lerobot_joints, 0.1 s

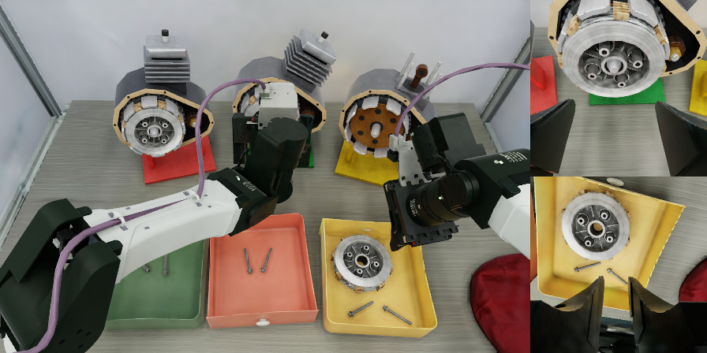R joints 14 85 73 -56 0 2, 299 -227 153, 37 9 -93, 21 -98 -1, 23. L joints -43 120 89 12 -42 -12, 497 -6 177, 97 1 -25, 0 -100 -1, 85. Camera 4 0 709, 60 1 -80, 2 -100 0
{"right_j1.pos": 13.8, "right_j2.pos": 84.8, "right_j3.pos": 72.8, "right_j4.pos": -55.5, "right_j5.pos": 0.1, "right_j6.pos": 2.2, "right_grip.pos": 25, "left_j1.pos": -43.4, "left_j2.pos": 119.6, "left_j3.pos": 88.8, "left_j4.pos": 12.2, "left_j5.pos": -41.6, "left_j6.pos": -11.7, "left_grip.pos": 91}

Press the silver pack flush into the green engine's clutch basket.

{"right_j1.pos": 13.1, "right_j2.pos": 83.7, "right_j3.pos": 73.8, "right_j4.pos": -57.8, "right_j5.pos": -0.1, "right_j6.pos": 1.1, "right_grip.pos": 24, "left_j1.pos": -42.5, "left_j2.pos": 122.0, "left_j3.pos": 92.5, "left_j4.pos": 13.5, "left_j5.pos": -42.0, "left_j6.pos": -10.4, "left_grip.pos": 92}
